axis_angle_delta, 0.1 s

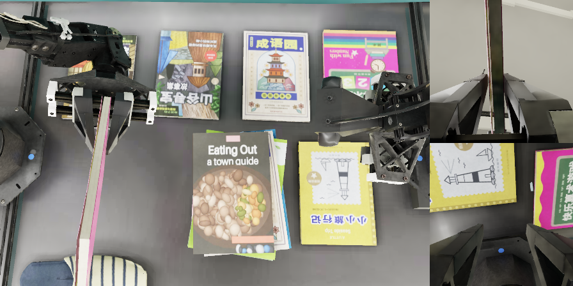R 2 -231 204, 10 2 -99, 99 -9 10, 37. L -40 166 293, -93 -13 35, 2 -95 -30, 12. Camera -169 0 809, 25 2 -97, 2 -100 -2

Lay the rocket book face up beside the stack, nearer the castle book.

right position: 0.0 0.0 0.0; gripper: 3.6
left position: -0.4 1.5 -0.9; rotation: 0.82 -0.04 -0.57 12.2; gripper: 0.0
